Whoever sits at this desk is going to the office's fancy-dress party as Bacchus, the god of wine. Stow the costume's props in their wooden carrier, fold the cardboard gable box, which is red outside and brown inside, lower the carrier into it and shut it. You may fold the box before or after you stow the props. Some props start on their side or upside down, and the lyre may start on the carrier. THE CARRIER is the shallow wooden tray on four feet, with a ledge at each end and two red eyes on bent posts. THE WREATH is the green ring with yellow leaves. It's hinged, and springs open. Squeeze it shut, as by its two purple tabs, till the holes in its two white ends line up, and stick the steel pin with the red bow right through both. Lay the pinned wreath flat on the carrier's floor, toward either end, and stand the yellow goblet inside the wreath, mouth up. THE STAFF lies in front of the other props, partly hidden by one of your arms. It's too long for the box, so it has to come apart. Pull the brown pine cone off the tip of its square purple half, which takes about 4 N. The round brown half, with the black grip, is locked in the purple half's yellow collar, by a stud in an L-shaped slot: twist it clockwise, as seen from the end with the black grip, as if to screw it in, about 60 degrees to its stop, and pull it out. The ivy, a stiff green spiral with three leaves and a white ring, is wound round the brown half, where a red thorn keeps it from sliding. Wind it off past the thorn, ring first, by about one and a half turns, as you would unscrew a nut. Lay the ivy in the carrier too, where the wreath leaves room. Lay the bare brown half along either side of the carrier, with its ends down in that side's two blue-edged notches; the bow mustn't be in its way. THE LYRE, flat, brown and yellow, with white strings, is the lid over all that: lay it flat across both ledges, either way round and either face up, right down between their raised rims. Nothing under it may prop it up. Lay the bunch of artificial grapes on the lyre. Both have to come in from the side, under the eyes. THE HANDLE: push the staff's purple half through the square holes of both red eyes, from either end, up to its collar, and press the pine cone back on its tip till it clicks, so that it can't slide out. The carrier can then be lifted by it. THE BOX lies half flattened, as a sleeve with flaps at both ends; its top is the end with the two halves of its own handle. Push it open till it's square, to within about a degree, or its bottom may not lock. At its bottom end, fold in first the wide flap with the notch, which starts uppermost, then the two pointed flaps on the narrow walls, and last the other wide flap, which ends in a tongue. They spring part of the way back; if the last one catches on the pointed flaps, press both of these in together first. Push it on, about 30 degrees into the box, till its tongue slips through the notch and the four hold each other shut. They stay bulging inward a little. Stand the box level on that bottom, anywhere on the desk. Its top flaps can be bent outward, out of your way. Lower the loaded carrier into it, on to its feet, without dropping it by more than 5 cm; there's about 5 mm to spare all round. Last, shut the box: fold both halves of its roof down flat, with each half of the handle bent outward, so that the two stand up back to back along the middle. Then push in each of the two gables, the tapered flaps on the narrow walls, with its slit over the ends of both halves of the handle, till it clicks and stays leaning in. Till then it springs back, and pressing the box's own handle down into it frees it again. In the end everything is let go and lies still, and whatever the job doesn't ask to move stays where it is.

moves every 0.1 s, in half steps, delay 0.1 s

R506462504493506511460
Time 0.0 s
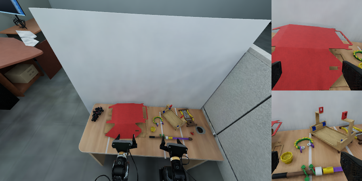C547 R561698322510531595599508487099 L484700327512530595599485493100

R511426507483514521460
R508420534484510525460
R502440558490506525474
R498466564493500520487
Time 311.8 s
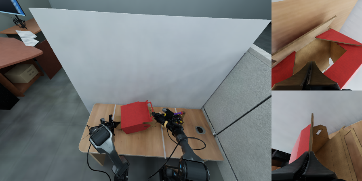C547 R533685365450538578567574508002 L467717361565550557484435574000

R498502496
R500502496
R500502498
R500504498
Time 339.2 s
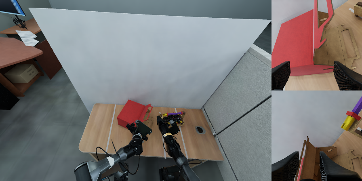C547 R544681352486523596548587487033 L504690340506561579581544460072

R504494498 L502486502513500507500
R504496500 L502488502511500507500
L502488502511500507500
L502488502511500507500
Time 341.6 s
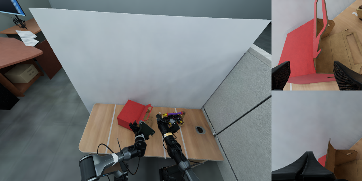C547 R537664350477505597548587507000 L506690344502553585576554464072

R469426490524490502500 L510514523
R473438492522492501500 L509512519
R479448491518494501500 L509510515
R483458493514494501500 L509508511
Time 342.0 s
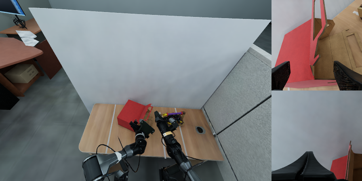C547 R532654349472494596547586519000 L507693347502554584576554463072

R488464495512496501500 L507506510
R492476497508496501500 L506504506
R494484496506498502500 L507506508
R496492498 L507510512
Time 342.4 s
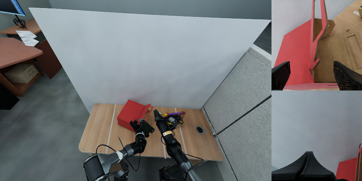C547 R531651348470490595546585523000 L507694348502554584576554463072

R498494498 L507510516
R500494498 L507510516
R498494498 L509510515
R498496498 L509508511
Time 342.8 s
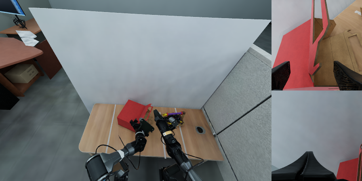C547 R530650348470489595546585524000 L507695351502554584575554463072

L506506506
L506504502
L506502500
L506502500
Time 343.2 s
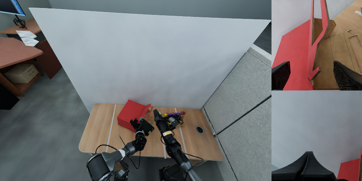C547 R530650348470489595546585525000 L507696351503554584576554463072

L506502500
L504502500
hold
hold
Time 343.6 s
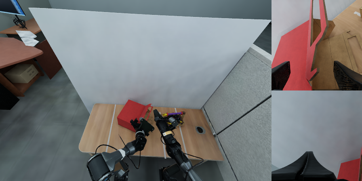C547 R530649348470489595546585525000 L508696351504554584576553463072

hold
L500500500502500500460
L500500500502500500460
L500500500500500500460
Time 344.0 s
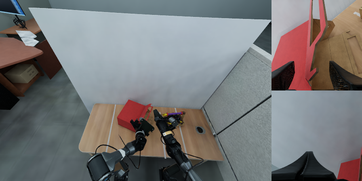C547 R530649348470489595546585525000 L508696351504553585576553463038

L500500500500500500462
L500500500500500500475
L500500500500500500493
hold
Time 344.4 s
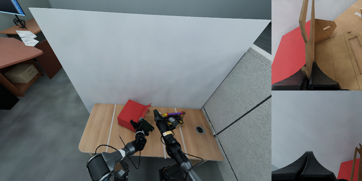C547 R530649348470489595546585525000 L507696352503553585576554464003

hold
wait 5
L498486502493498486498
L494472504488494473498
L492458505483492461498
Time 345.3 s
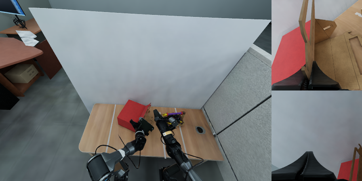C547 R530649348470489595546585525000 L507695352505555583579549462003

L490450507483490455498
L491442509487488453498
L489438509489488453498
L493438509491486453498
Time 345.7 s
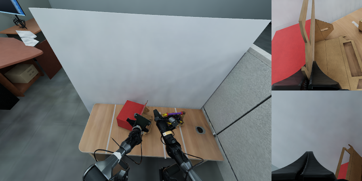C547 R530649348470489595546585525000 L505690353513563577590524465003

L495438510491484455498
L497438510493480454498
L495438510495478456498
L493444509497474458498
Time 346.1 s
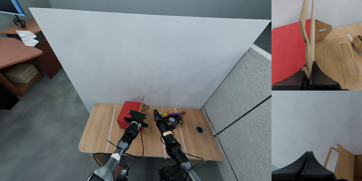C547 R530649348470489595546585525000 L504683354521564574596499474003

L492446507497472458498
L492452507499470458498
L490456507499470458498
L490464505501470458498
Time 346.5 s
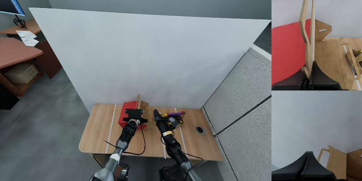C547 R530649348470489595546585525000 L503679355522562575597479489003

L490470505503468456498
L480478505503472456498
L470486504503476458498
L462494501504484468498
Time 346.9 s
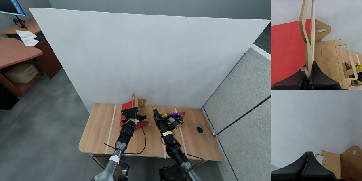C547 R530649348470489595546585525000 L500676356524557578590457504003

L462500497502492476498
L459506493503498484498
L461512491501500486498
L461518489501504488498
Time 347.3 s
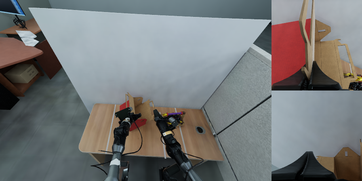C547 R530649348470489595546585525000 L493676357527552581582444508003

L459524489501506490498
L451532487501508492498
L443540488501508492498
L443544488502508494498
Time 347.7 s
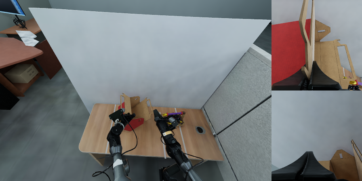C547 R530649348470489595546585525000 L485676356532545583575434507003

L449550489498508498498
L459556489496510500498
L477554488492510503498
L485556485492510503498
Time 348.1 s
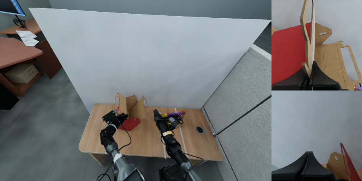C547 R530649348470489595546585525000 L476677356534540585570429505003

L491558483490510503498
L493560482490510503498
L495560482488512503498
L497560482488512503498
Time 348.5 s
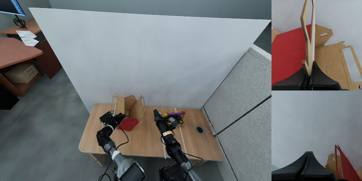C547 R530649348470489595546585525000 L472677357533538586569428504003

L499560482488512503498
L503562482486512501498
L509560481486512501498
L515558481486512503498
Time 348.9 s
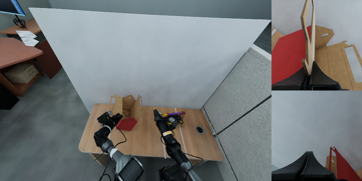C547 R530649348470489595546585525000 L468679357533536587569427504003

L521556481484514503498
L523554480484514503498
L525554480484514503498
L525554480484514503498
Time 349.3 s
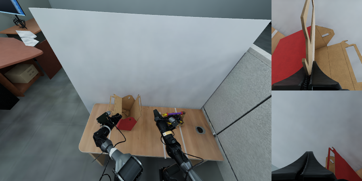C547 R530649348470489595546585525000 L468679357533536587569427504003

L525554480484514503498
L525554480484514503498
L525554480484514503498
L525554480484514503498
L525554480484514503498
L525554478484514503498
L525554480484514503498
L525554480484514503498
L500500500500500500498
hold
L504508498
L506512496
L508512495
L508510495
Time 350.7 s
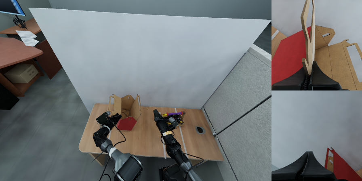C547 R530649348470489595546585525000 L467680357532537588569427505003

L510510495
L501516492496500496498
L493520488498496494498
L487524485497492492498
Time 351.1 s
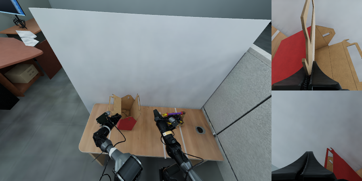C547 R530649348470489595546585525000 L466680357530537588568427507003

L487524483497492492498
L487518485500492494498
L485510487504490496498
L489500493504494498498
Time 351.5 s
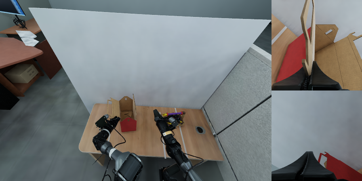C547 R530649348470489595546585525000 L464686354528538588565425511003

L485502493504492498498
L483504493502492498498
L482506493502492498498
L482508493502492498498
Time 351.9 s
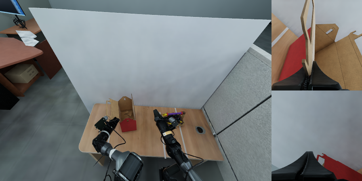C547 R530649348470489595546585525000 L463686353526536590564424512003

L482510493500494498498
L482512493500494496498
L484510495500494496498
L490506497
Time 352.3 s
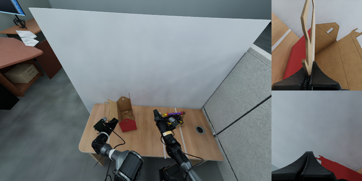C547 R530649348470489595546585525000 L461687352524535591563424513003

L492506499
L492506499
L492504499
L494504498
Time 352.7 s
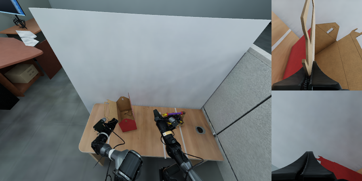C547 R530649348470489595546585525000 L461687352524534591562423513003

L494504498
L496504498
L496504500
L498504500
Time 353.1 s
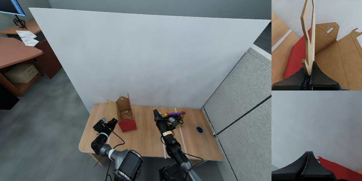C547 R530650348470489595546585525000 L460687352523534591562423513003

L498504500
hold
L508500501499502508498
L518496503497504514498
L514500503497502512498
L516500503497504514498
L518500503497504514498
L520502503497504516498
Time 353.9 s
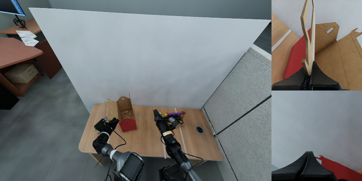C547 R530650348470489595546585525000 L462687353522536590566426513003

L520502501497504516498
L520502501495506516498
L520504501495506516498
L516502501497504514498
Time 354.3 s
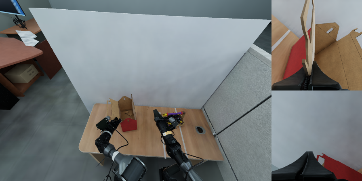C547 R530650348470489595546585525000 L465686353521538590570430513003

L510504499497504510498
L506504498497504508498
L504506496498504506498
L504506496498504506498
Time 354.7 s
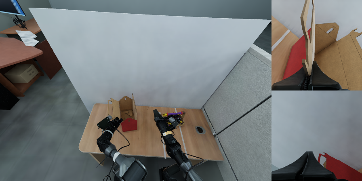C547 R530650348470489595546585525000 L466686354521539590571431513003

L504504496498504506498
L504504498498504506498
L504506498498504506498
L504504496498504506498
L504504496499504508498
L504504496499504508498
L504506496498504506498
L504506498498504506498
L504506496498504506498
R488504507493494488500 L504504496498504506498
R475508514486490475500 L504504496498504506498
R461514521480486465500 L504504498498504506498
R457518523477486461500 L504504498498504506498
R454528525473488462500 L504504496498504506498
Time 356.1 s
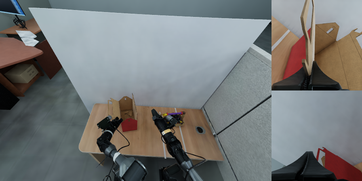C547 R526650349463500593556580522000 L466686354521539590571431513003

R452534525471488462500 L504504496499504508498
R446534526473490462500 L504504496498504506498
R443532524475492460500 L504504498498504506498
R435532524475496458500 L504506498498504506498
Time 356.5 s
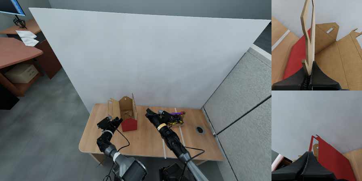C547 R516655353457522588570570517000 L466686354521539590571431513003

R434530527477500457500 L504504496498504506498
R432532525481506457500 L504504496498504506498
R429534521483508459500 L504504496498504506498
R451526517490510469500 L504504498498504506498
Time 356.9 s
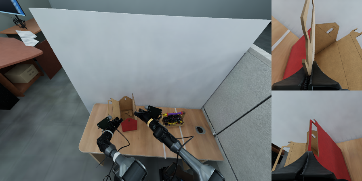C547 R503661355463542583584553510000 L466686354521539590571431513003

R463534521492512468500 L504504498498504506498
R465544522490516465500 L504504496498504506498
R472556528491520458500 L504504496498504506498
R482560531493522458500 L504504496498504506498
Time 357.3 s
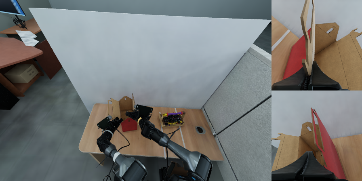C547 R495667358476552582593537503000 L466686354521539590571431513003

R498540524496518470500 L504504498498504506498
R506532524498516474500 L504504498498504506498
R510526523500516476500 L504504496498504506498
R510528525502516474500 L504504496498504506498
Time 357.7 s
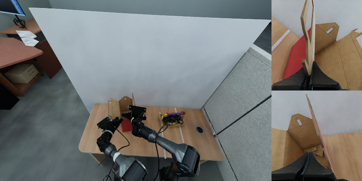C547 R494675361490557582598522497000 L466686354521539590571431513003

R509520519501512480500 L504504496498504506498
R511514517501512484500 L504504498498504506498
R509510515503510486500 L506504498498504506498
R511510517503510484500 L504504496498504506498
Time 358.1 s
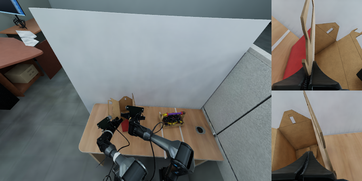C547 R495678363499558582599513492000 L466686354521539590571431513003

R511512517503510484500 L504504496498504506498
R511510515503510484500 L504506496498504506498
R511510515503512486500 L504504498498504506498
R509506513503510488500 L504504498498504506498
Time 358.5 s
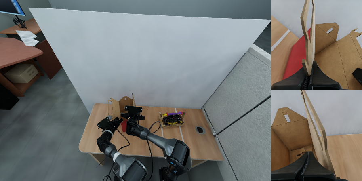C547 R496681365506557582599505489000 L466686354521539590571431513003

R507502510503508492500 L504504498498504506498
R507498508502506496500 L504504498498504506498
R506496506502504498500 L504504498498504506498
R506498506 L504504498498504506498
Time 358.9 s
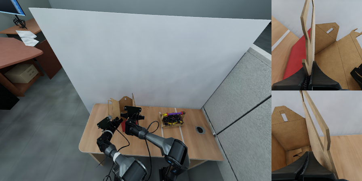C547 R496681365508557582599503488000 L466686354521539590571431513003

R504498506 L504504498498504506498
R504498506 L504504498498504506498
R504498504 L504504498498504506498
R502498502 L504504498498502506498
L504504498498502506498
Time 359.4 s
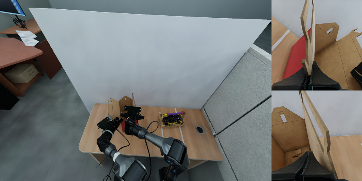C547 R496681366510557582599502487000 L466686354521539590571431513003

L502504498498502506498
L502506496
L502506496
L500504496
R512498503500502500500 L500506498500502496498
R524496506500504502500 L500506498501502488498
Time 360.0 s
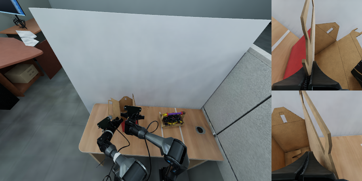C547 R496681366510556582599502487000 L466686353521539590572432513003

R537496508 L502506498503502482498
R543496507502506504500 L502506500504502476498
R543500507502506506500 L504508500506502474498
R541504507502506506500 L502508500506502472498
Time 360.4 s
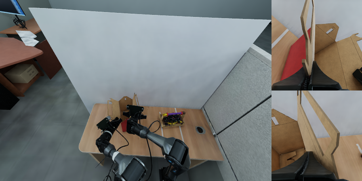C547 R502681367514556582598502482000 L466687353524535590566425511003

R530504504502504506500 L500506498505500482498
R526506502502504506500 L498504498503500484498
R524508502502504506500 L498504500503500484498
R526510502502504504500 L496506500503500484498
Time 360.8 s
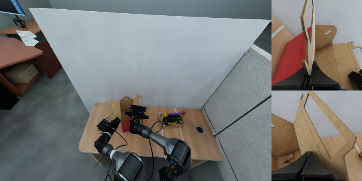C547 R506682368514555582598505480000 L466687353528531591558419509003

R520506501 L496504500501498488498
R518506501500502504500 L496504498501498490498
R518506501 L496504498501498490498
R520508501500504504500 L496506500501498486498
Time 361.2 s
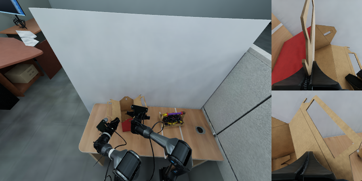C547 R508683369515555582597506478000 L466687353530528591554416508003

R520510501 L496506500501498486498
R518508499500502504500 L496504500501500488498
R514506499 L496504500501500492498
R508504497 L496504500
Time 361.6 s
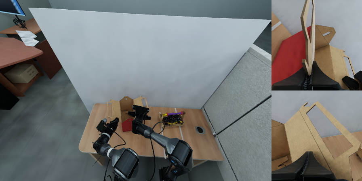C547 R510685369516555582597507476000 L466688353531526591549413508003

R506502498 L498502498
R506500498
R506500498 L498502498
R504500498 L498504498
